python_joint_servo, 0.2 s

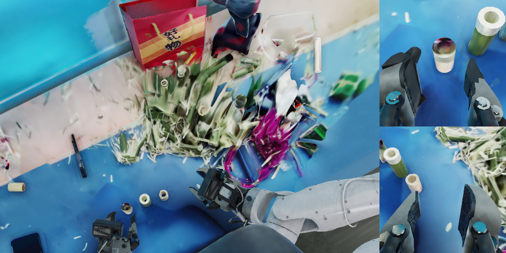R joints -46 -26 -1 -125 -35 35 -4, 355 -93 130, 75 52 -40, 57 -82 0, 39. L joints 41 -37 11 -105 27 29 18, 375 110 53, 74 -52 -43, -58 -82 0, 39. Camera 188 20 1246, 26 -15 -96, -49 -87 0
right.servo_j([-0.806, -0.448, -0.016, -2.188, -0.606, 0.615, -0.078])
right.gripper.move(0.039)
left.servo_j([0.724, -0.652, 0.193, -1.826, 0.476, 0.505, 0.316])
left.gripper.move(0.039)

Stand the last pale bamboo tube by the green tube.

right.gripper.move(0.040)
left.servo_j([0.626, -0.578, 0.223, -1.886, 0.549, 0.459, 0.178])
left.gripper.move(0.040)
